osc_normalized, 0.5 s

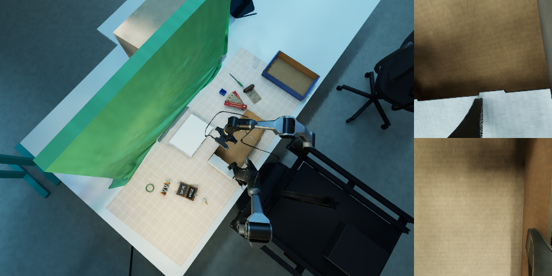R 386 -11 54, -1 22 -98, 100 4 0, 2. L 218 106 55, 31 7 -95, -92 27 -28, 82. Camera 319 238 1218, 13 -16 -98, -78 -63 0

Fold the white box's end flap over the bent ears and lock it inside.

[0.000, 0.000, 0.000, 0.000, 0.000, 0.000, 1.00, 0.041, 0.109, 0.001, 0.203, -0.080, -0.513, -0.72]
